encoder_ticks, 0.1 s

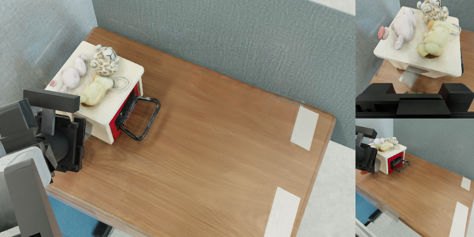R joints 48 86 30 2 25 26, 237 180 27, 67 10 -74, 21 -98 5, 35. Camera 1 -162 846, 43 20 -88, 43 -90 0
2592,3030,2386,2072,2332,2346,35

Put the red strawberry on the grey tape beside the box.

2591,3095,2414,2159,2356,2361,30
